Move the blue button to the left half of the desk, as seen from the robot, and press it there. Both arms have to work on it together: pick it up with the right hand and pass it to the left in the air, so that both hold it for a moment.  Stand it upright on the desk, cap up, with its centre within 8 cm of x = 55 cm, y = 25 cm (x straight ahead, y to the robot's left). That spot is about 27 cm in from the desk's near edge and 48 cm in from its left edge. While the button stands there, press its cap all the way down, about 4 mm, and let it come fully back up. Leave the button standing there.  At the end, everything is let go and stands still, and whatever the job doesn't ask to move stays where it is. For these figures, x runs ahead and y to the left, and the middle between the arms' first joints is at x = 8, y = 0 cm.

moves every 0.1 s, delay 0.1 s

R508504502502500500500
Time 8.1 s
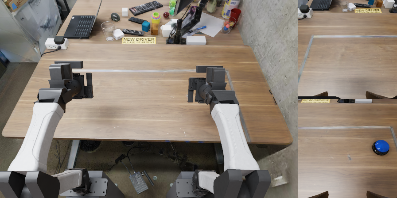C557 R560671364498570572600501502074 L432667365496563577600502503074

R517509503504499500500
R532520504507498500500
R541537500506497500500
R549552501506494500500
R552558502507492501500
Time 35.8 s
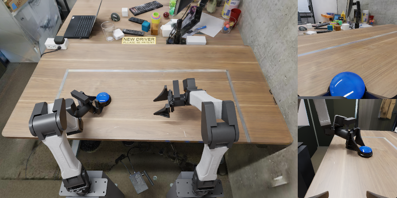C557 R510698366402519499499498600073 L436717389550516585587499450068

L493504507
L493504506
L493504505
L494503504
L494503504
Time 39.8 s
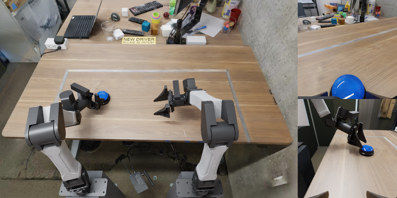C557 R510698366402519499499498600073 L434712392544527586589501454074

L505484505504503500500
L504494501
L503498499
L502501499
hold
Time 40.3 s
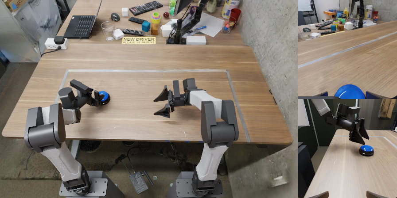C557 R510698366402519499499498600073 L435706394546522586588504452074

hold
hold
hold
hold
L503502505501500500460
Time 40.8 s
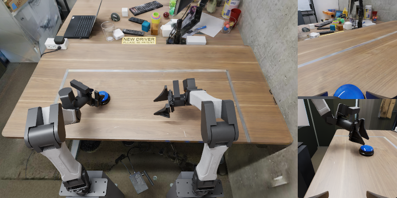C557 R510698366402519499499498600073 L435707393547523586587504451074

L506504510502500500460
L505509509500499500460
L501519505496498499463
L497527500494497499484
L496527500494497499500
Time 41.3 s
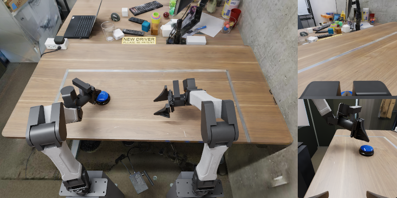C557 R510698366402519499499498600073 L438706396549520585586506449000

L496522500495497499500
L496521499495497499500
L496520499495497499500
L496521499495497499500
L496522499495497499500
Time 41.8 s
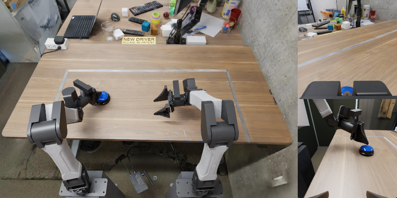C557 R510698366402519499499498600073 L438709395548523585586504450000

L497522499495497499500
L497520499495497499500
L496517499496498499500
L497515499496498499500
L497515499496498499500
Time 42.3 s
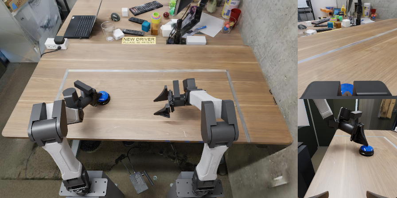C557 R510698366402519499499498600073 L438712395548524584586502450000

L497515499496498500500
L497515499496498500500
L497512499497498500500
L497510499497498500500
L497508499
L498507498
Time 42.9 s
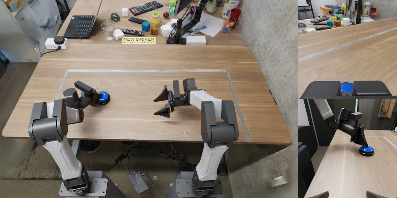C557 R510698366402519499499498600073 L438713395548525584586501450000

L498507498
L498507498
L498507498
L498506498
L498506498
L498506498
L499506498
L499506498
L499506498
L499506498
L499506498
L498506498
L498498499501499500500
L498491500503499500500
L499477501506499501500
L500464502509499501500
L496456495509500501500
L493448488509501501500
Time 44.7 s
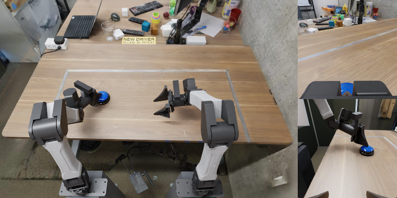C557 R510698366402519499499498600073 L437712396546525585588502452000

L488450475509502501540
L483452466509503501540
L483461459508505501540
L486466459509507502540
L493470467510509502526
